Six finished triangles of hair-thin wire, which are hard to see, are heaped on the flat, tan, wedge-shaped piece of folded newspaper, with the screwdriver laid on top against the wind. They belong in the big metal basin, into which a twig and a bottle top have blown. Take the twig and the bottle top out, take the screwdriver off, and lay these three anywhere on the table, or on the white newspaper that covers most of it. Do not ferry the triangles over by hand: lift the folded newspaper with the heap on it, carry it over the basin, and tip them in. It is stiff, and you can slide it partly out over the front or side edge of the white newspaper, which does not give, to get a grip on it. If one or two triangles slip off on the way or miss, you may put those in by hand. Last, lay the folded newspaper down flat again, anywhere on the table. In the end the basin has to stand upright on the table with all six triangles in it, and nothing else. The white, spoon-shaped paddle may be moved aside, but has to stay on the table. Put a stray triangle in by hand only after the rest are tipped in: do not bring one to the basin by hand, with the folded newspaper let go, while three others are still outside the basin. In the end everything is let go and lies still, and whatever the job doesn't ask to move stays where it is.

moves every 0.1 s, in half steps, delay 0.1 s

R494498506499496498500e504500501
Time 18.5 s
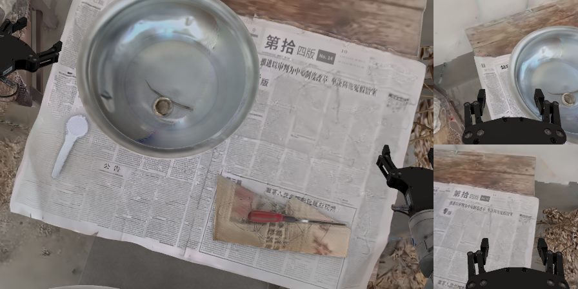C580 R581725288505558581600500494070e531720181 L423723340546556569582502443070e388719223

R474492523503486495500e517498501
R447484544505470488500e533494504
R423484556503458484500e550488505
R399490559502446480500e563484507
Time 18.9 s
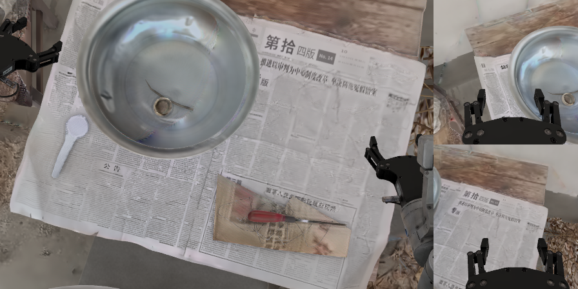C580 R567722298490556582598490519070e539718181 L423723340546556569582502443070e388719223

R382504550501438477500e573476506
R372522532499434477500e580470506
R373546505493432477500e583462505
R385568476486430477500e585454504
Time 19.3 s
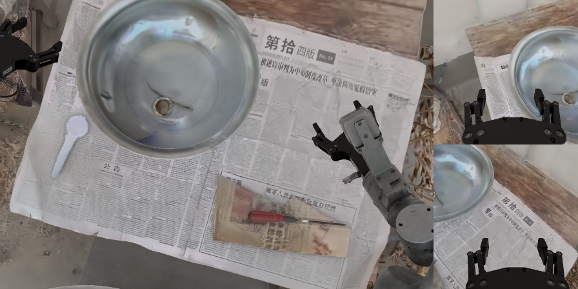C580 R543726303464560572579478558070e552713182 L423723340546556569582502443070e388719223

R406586448483434478500e583448503
R434598424479440481500e577444499
R461604403476446484500e570440497
R489602394473454488500e563440495
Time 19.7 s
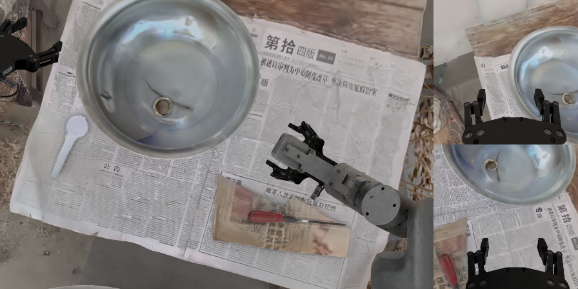C580 R527745288445573541541480589070e568702182 L423723340546556569582502443070e388719223

R509592390474462490500e554442493
R524576396476472491500e545448490
R530560409479478492500e535456491
R528542430484486495500e523466495
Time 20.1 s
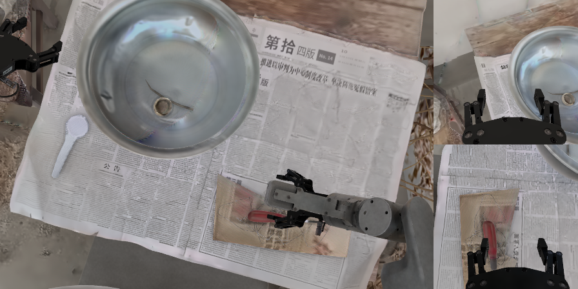C580 R530762265443581513518496598070e577692180 L423723340546556569582502443070e388719223

R521522460491492497500e513480496
R510508484e506492498
hold
hold
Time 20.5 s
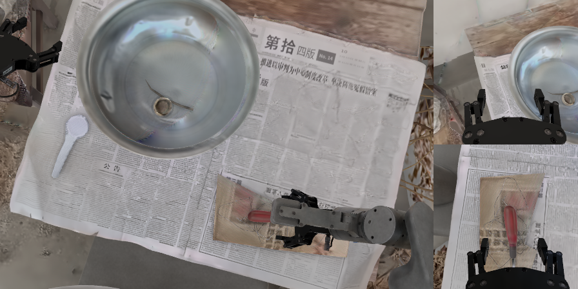C580 R532764262444582510515499599070e579689180 L423723340546556569582502443070e388719223

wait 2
L504500501e500500500
L514498504502502499500e499500504
L530494509503504497500e497498509
L544492513503504497500e496498514
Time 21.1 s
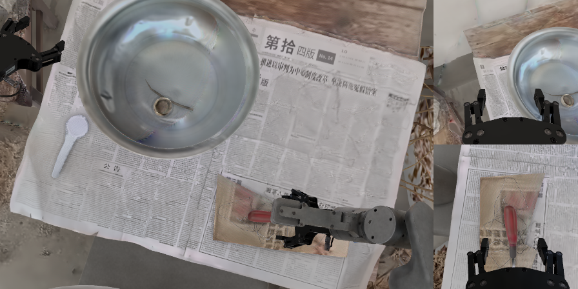C580 R532764262444582510515499599070e579689180 L427722341548554569582501443070e388719224

L557492513505504496500e495496516
L567492512505506494500e493496519
L575496510503508495500e493494523
L580498506500506494500e491494526
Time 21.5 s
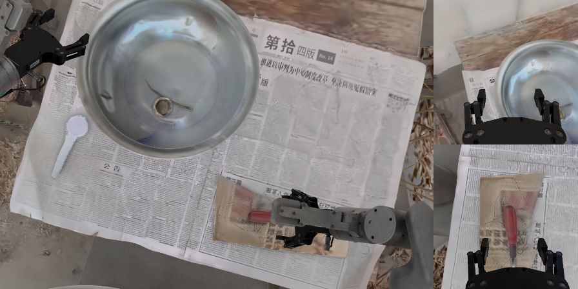C580 R532764262444582510515499599070e579689180 L441721343552550569580499440070e387718228

L584504501498506494500e490492526
L584514494497504497500e490492528
L580524489496504499500e490490528
L578534481492504501500e488490529
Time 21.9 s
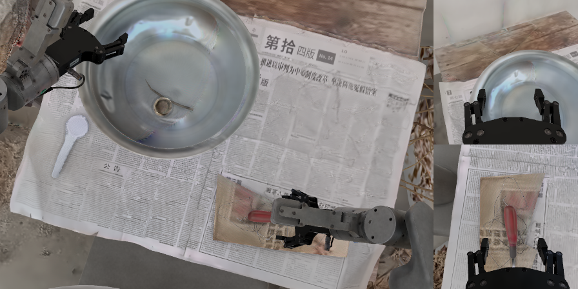C580 R532764262444582510515499599070e579689180 L458724342555551566579494438070e385716234

L570542476489502504500e489488531
L561550468485502507500e489488531
L549560463484500509500e490488528
L535568459485500513500e489488525
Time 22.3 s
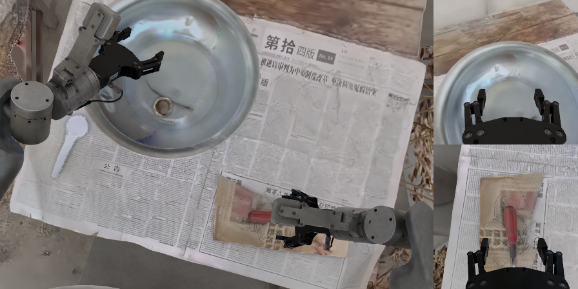C580 R532764262444582510515499599070e579689180 L469734336553559561579491440070e383714239

L525570454484500516500e489486525
L515572453483498518500e489486525
L504570453485498519500e490488522
L494566454485498519500e491488518
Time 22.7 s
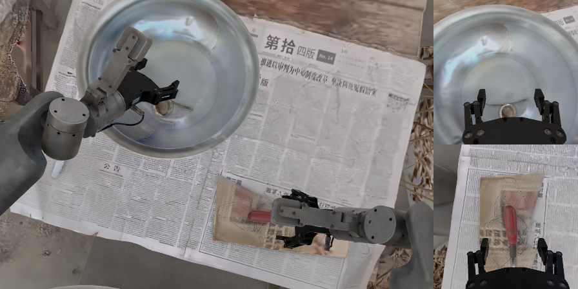C580 R532764262444582510515499599070e579689180 L472751325543574552582494442070e381712243

L487560458487498519500e490490516
L485552465491500518500e492490513
L485542471492500515500e493492511
L485530480493500511500e496494508
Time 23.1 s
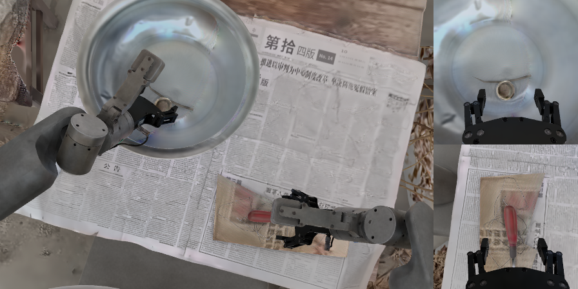C580 R532764262444582510515499599070e579689180 L469761317533582547582499443070e380710246

L490516488495500506500e497496505
L494508495e499498503
hold
hold
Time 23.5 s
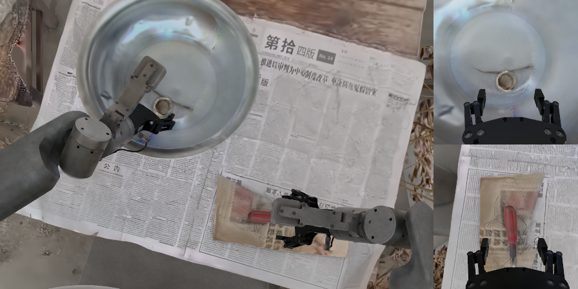C580 R532764262444582510515499599070e579689180 L469762316532583546582499443070e380710247

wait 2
R496510501499498496487 L499522503495500506492
R490520501497494490487 L498542507488500510492
R482526504498494488479 L504548507488500508488
R483526505499494490485e502500525 L507540510491500505492
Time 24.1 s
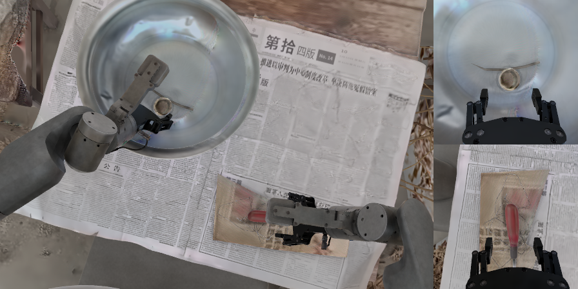C580 R530769261449586506512500599050e579690182 L468771318527588540583500444058e382710250

R485518505501496496491e505492523 L506528506493500504495e510488530
R491516505501498496495 L507520508e503486530
R492518502 L502516514
R487518504 L502518508
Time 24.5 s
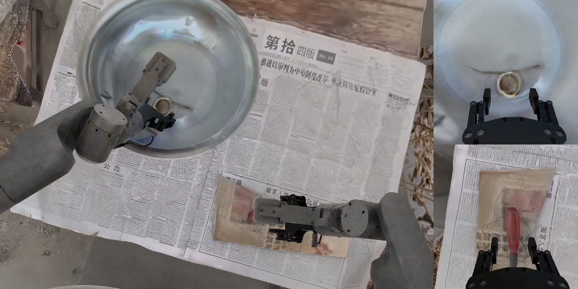C580 R528772262451587505510500600042e579690185 L468775319526589538583500444055e384709253

R492514502499498498500 L505512503
R492510502e504494513 L507508502
R492508502e506490513 L508508504e503492516
R499510503 L508510504e504490518
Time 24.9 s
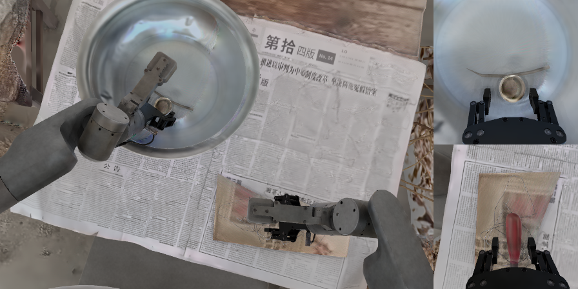C580 R526774262452587504509500600042e578691187 L470778319526589538583500444055e385708254

R497510503 L501508508
R492510502 L504510505
R494508502 L503508503
R496506501500502500460 L506502500498500501460
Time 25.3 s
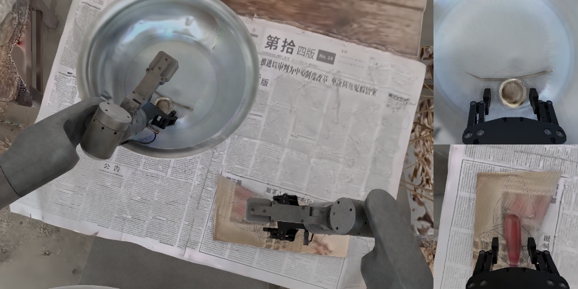C580 R526776262452588504509500600042e578691188 L469780321525589538583500444055e386707256

R498502501500502500460 L504498501498500501460
R498502501500500500472 L506498500500500500460
R498500501501500502481 L502498499500500500464
R498500501501500502481 L504498499499500498464
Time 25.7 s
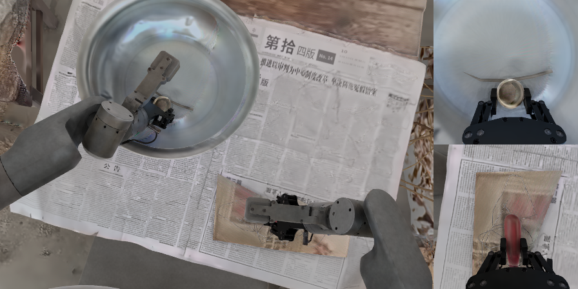C580 R526776262452587505509500600020e578691188 L470779321525589538583501444037e386707256

R498500501500500500481 L502498499499500498464
hold
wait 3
R500500500500500500514
R500502500500500500511
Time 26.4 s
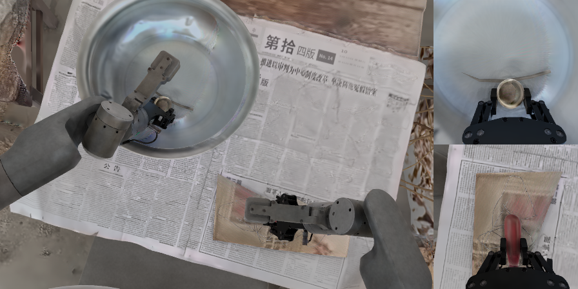C580 R525777262452587505509500600025e578691188 L470779321525589537583500444037e386707256

R498504501500500500509
R498508501
R497508499
R495506497
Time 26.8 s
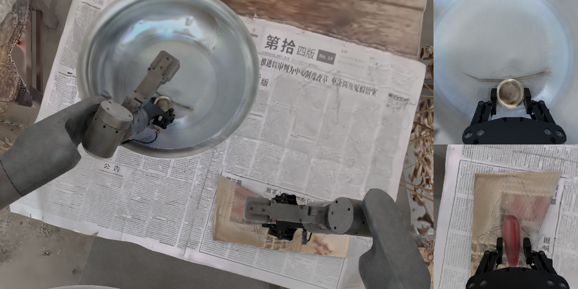C580 R525777263452587505510500600029e578691188 L470779321525589537583500444037e386707256

R497504499500500500470e506492505
R499502498500500500470e506492505
R506500500499500498478
R503500501500500500478
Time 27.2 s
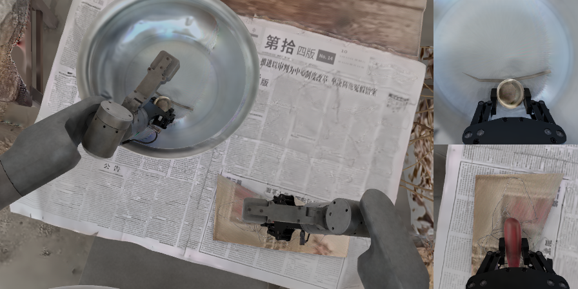C580 R525778262452587505509500600023e578691189 L470779321525589537583500444037e386707256

R502500499500500500478
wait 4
R500484500 L496476495502506499490
R500466500 L493450490504512499490
R500458506 L486436488506514498490
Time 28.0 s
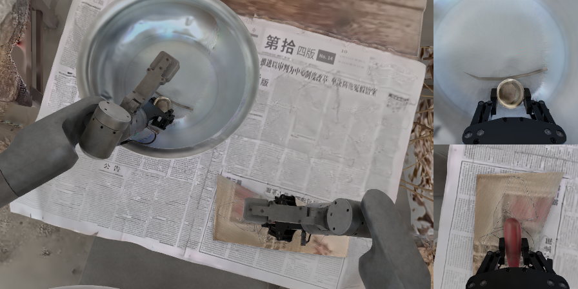C580 R525774262452588504510500600023e579689188 L469773319528588537579500439037e381705256

R502460512 L482434485505516496490
R502468512502502499490 L484446484503514497490e454462513
R507474521502504499490 L479448481504516499490e450454514
R509478529501506502490e508486518 L474442479504520501490
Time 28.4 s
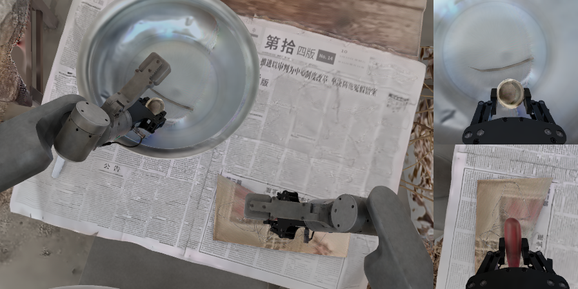C580 R526769264452588505511500599023e580687189 L467762315535587536573499432037e373699257

R511482534501506502490e507486521 L474446479503518501490
R518492536501506497490 L470450472504520499490
R513496540500508500490 L463454463504522499490e437430499
R510498537500508500490 L457460465503520501490e441426498
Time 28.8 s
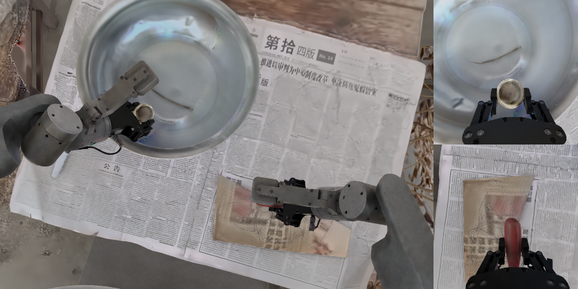C580 R528767271452587508516500599023e580686193 L461752308541586531562499421037e362689257

R511496541502508499490 L454474460501516504490
R511496543500508500490 L452486454501514504490
R513498540500508500490e497494530 L452496448499512503490
R513498540503506501490e499492530 L450508449499508504490
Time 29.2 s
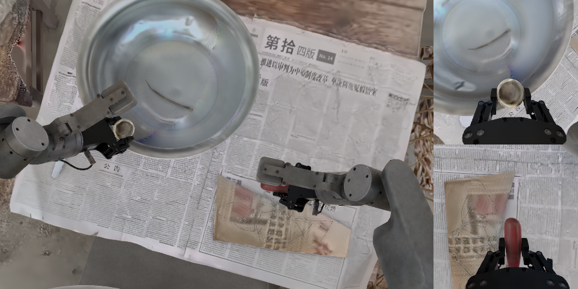C580 R531767280453587511523500597023e579687198 L452747298544586527552500415037e351675252

R515500539502506499490 L449520445499506504490
R510498539500508500490 L453524444497506505490
R508504537500506500490 L459546456495504506490
R509510535500506500490 L471562469495502506490
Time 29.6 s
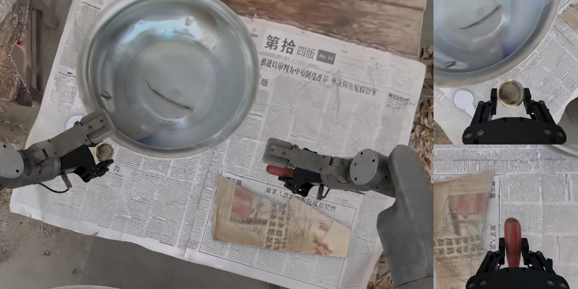C580 R534768287454588513528500596023e577688203 L443753289542587524549501413037e346669248

R508512531500506500490 L477566474495502506490
R504520520 L491566484
R502526512e495500516 L498570492497500503490
R500528506e496498514 L500564494
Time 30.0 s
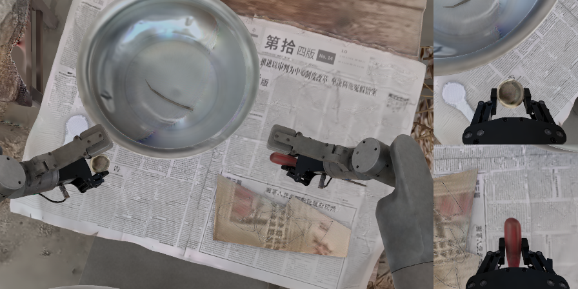C580 R535771290454588514530500595023e576689206 L441765287540589523548501412037e347671247

R499514504 L503536495
R497512503 L501532496
R497516503 L501534497
R498518501 L502534493
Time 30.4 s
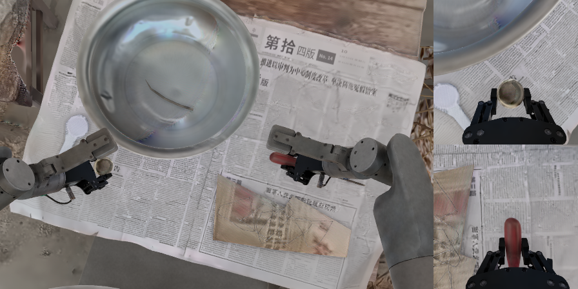C580 R536775291454588515530500595023e575689208 L441772287540589523548501413037e349676248

R497516499 L503528495
R497514499 L501524497
R496508499 L501514497
R496506499 L501510496
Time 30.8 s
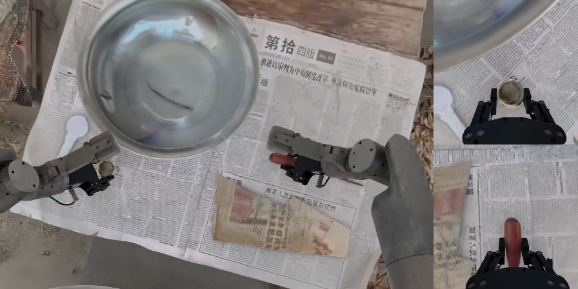C580 R536777291454588515530500595023e574690208 L441777287540589523549500413037e350678248

R497508499 L501512497
R497510499 L501516497
R497508499 L501516497
R496508499 L501514496
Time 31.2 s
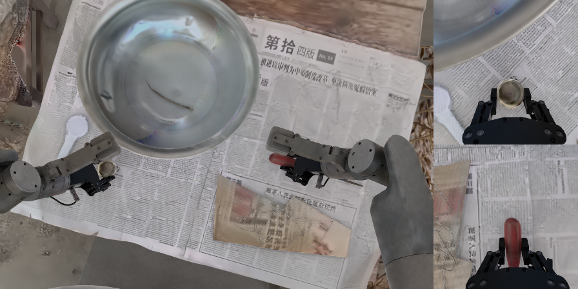C580 R536778291454588515530500595023e573690209 L441779287540589523549500413037e351680248

R496508499 L501512496
R496504499501500502520 L501508497499500503516
R497502499501500502520 L501504497499500503516
R497502499500500500516 L502502499500500500513
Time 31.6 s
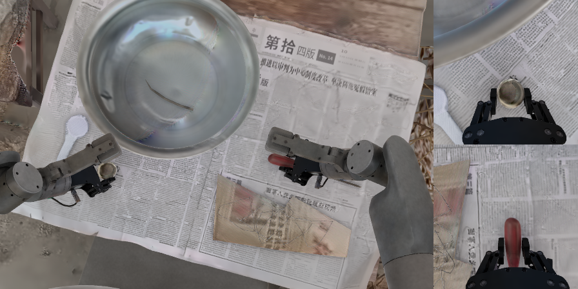C580 R535779291454587515530500595040e573690209 L441780286539589522549500413050e351680248

L502500499
hold
hold
hold
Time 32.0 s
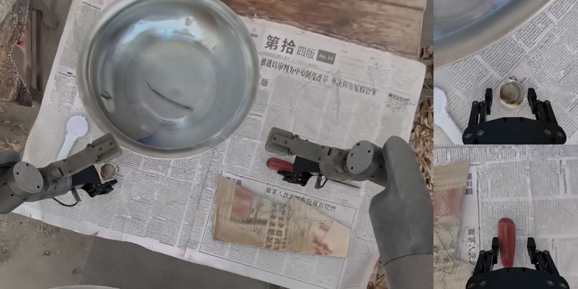C580 R535779291454587515530500595041e573690209 L441780286539589522549500413051e351680248

hold
hold
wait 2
R510482497 L499474498500506500500
R517466495 L496450495500512500500
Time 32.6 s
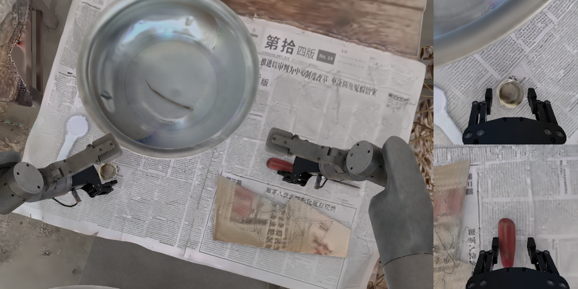C580 R536777290454588514530500596041e575689207 L442777285540589520546499411051e350677248

R529458493 L492432502502514499500
R530460488 L494426506504516499500
R527466487 L494432508504514499500
R529478478501502502505 L499434511503516497500
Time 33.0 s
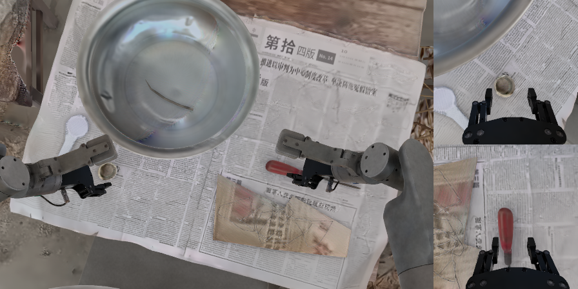C580 R540771288454588514530500595041e578686204 L441765284543589516537499407051e347671248

R532486469501502502505 L505430515503522497500
R533492464 L504432520503520497500
R532496461501502502505 L518446538503520497495
R532500454 L532460553503524497495
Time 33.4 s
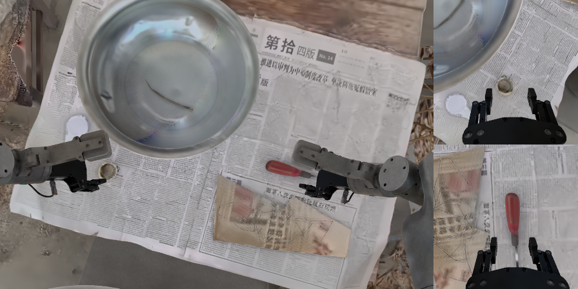C580 R547768280453587516531500595048e582682196 L444752288547588507518499402049e347667250

R531504459501504502500e519476467 L535468552505520494500
R526502462501504502505e516476470 L538480553503516495493
R531502459 L543490558501518496493
R531504459 L548494558503518495500
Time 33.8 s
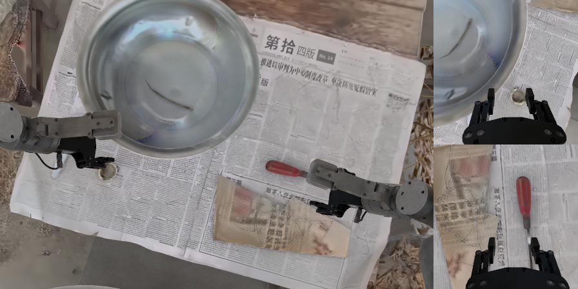C580 R552769273452586517533499594053e585679190 L450749296550587502506499400041e352671256

R531504459501502502505 L548498558503518497493
R531502459 L548500558501520497494
R531502459499504503500 L548500558501520496500
R529502459501504502505 L543512556501518497492
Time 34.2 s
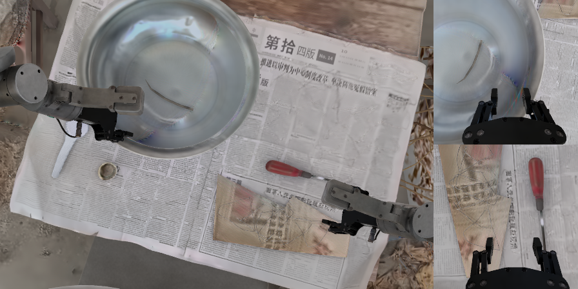C580 R559769264451585518535499594058e587675183 L460750309552586494489500401034e364677267

R531502459 L542524554502518499492
R529502459499502503500 L543526549499518498495
R528502462501502502505 L536534541499516498494
R530504463 L525540534500512500494
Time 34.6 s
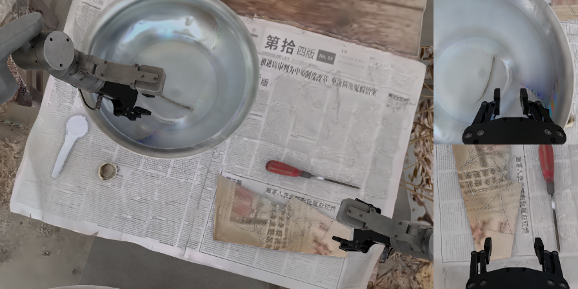C580 R563770258450585520535499594063e588672179 L467756318551585489478501402026e375680274

R523502467498502501500 L520538523501508502500
R517502474 L517530520501508502500
R513502481 L512520513
R515504481501502502500 L507516510
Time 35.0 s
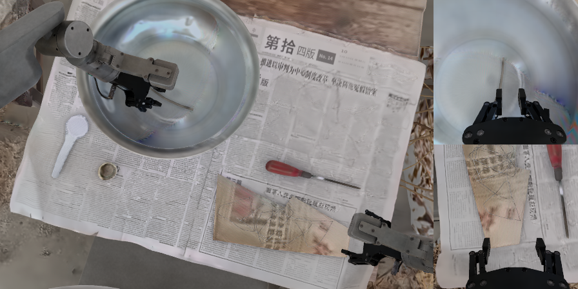C580 R567770253450585519536500593066e588669176 L471762322550586486473500404023e383683278

R515502481 L504514507500504500500
R517504480 L504514507
R512502486 L504512507
R510502486 L504510505500502500500
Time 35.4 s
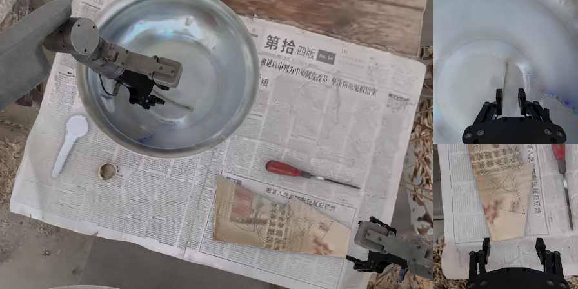C580 R569770250450584520536499593066e588668174 L472765323550586485471500404023e387683279

R511502488 L503510503
R509502489 L503510503500502500500
R509502489500502500500 L503510503
R507502489 L501506504500502500500
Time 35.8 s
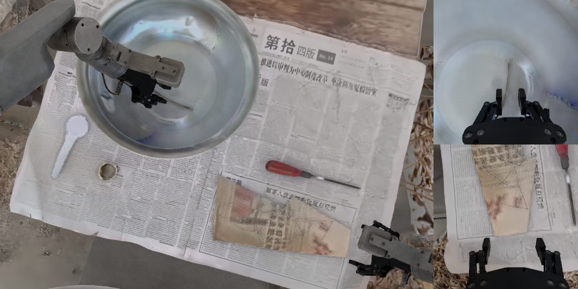C580 R570771248450584521537499593066e589667173 L472767324549586485470501405023e389684279

R504500492 Le506492506
R503500497 Le502490506
hold
hold
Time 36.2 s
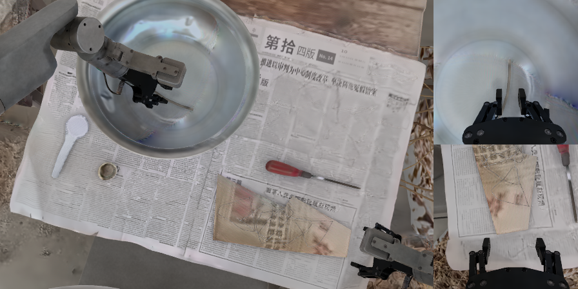C580 R571771247450584521537499593066e588667173 L473767324549586484469501405023e390683280

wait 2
R494520500497500497500 L504516499503502510500
R489538504496500493500 L509530495506502519500
R483544507498500494500 L520534490505504517500
R487540506 L518530492504504513500
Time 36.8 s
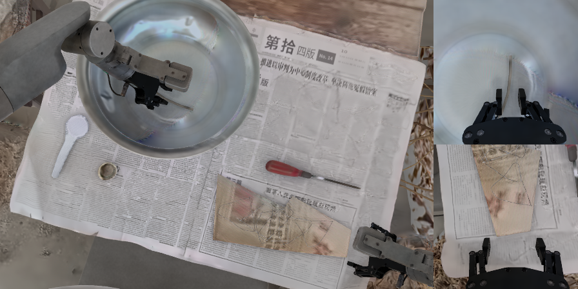C580 R569777248453586519537499593066e588670175 L474773323539591487468500405023e394684281

R492530501 L511522496503502510500
R489518504 L511518496
R485512505 L510520497501500504500
R485508505 L508518493
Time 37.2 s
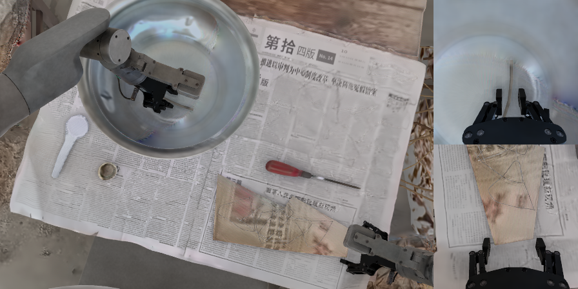C580 R567781249453586519537500593066e587673176 L476777323536592488468500405023e398685281

R485504505 L508516493
R487502504 L505514496
R489502504 L507514496
R490502503 L507512496
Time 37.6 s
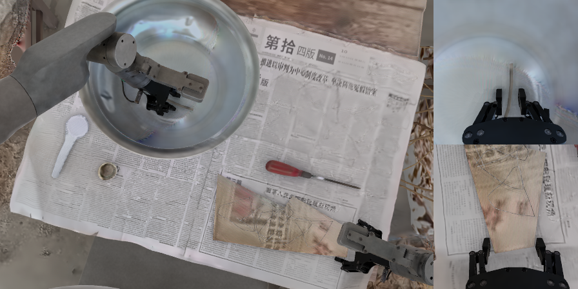C580 R565781250453586519537500593066e587673177 L476779323536593488468500405023e400686281

R492502502 L505508496
R494500502 L503508497500502500477
L501512497500502500477
R498500501499500498479 L501510496501500502489
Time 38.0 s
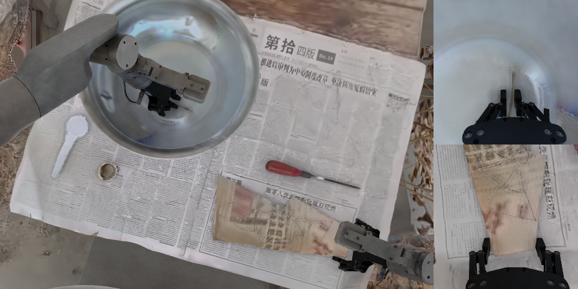C580 R564781250453586519537500593064e587673177 L477780323536592488467500406004e401686281

R500502500499500498479 L501506496
R501502502499500498484 L501506496
R501500502500500500484 L499506496
R500500500500500500484 L499506496
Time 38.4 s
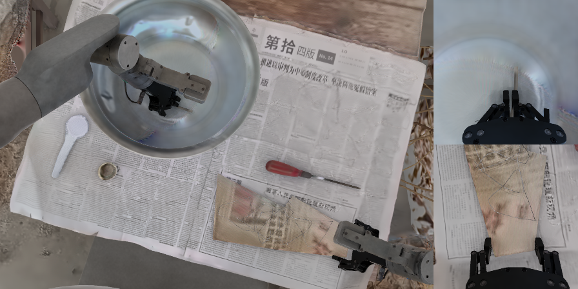C580 R564781250454587519537500593062e587673176 L477780323536593488468501405004e400686281

L499506496
L499506496
L498506494
L498506494
L499506496
L498506494
L498506494
L498506494
L498506494
L498506494
L498506494
L498506494
L498506494
R500492500 L498492494
R500482500 L498476494
R503468503 L497456497499500498496
R507458508 L497444499498498494496
R510454512 L499438496499496490496
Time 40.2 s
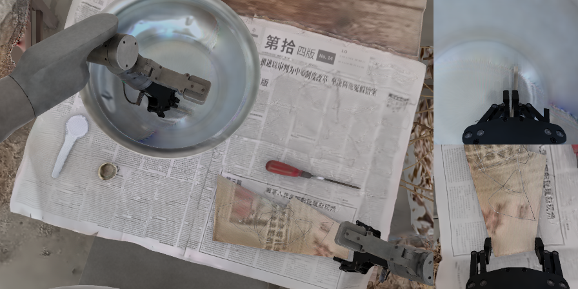C580 R564777249454587518538501593062e588670175 L477774321537592487468500405004e396684281

R507454510 L498434492498496488496
R507456510 L495444491497496490496
R507456510 L496454495498496494496
R504472507 L499474498
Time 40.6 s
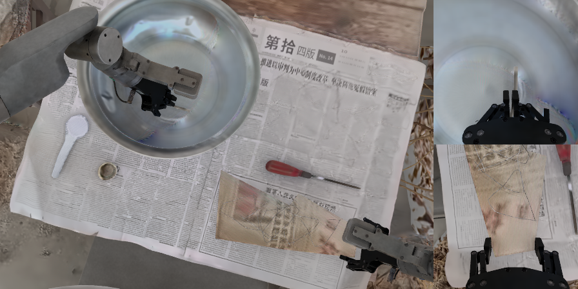C580 R566769250454587518538501593062e589667174 L476763319542590486470500404004e389681281

R502488506 L503488501
R501496504 L502494499
R501496504 L502494499
R501496504 L501494502
